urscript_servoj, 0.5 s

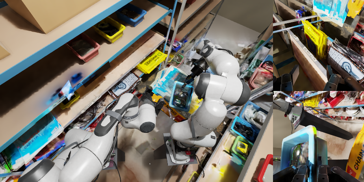R joints -16 13 -10 -112 22 77 -92, 386 -373 284, -48 62 -62, 65 -22 -73, 17. L joints -20 -44 -44 -157 37 153 24, 306 -63 388, 83 -9 -55, -47 41 -78, 60. Camera -118 21 1198, 46 -2 -89, -6 -100 -1
servoj([-0.2799, 0.2303, -0.1709, -1.9562, 0.3918, 1.3371, -1.6083]) # right
rq_move(205) # right
servoj([-0.3422, -0.7719, -0.7609, -2.7411, 0.6526, 2.6623, 0.4149]) # left
rq_move(81) # left

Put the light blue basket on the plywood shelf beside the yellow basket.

servoj([-0.2290, 0.2066, -0.1388, -1.9393, 0.5745, 1.3965, -1.3377]) # right
rq_move(255) # right
servoj([-0.3598, -0.7469, -0.7321, -2.7568, 0.6812, 2.7560, 0.4546]) # left
rq_move(82) # left
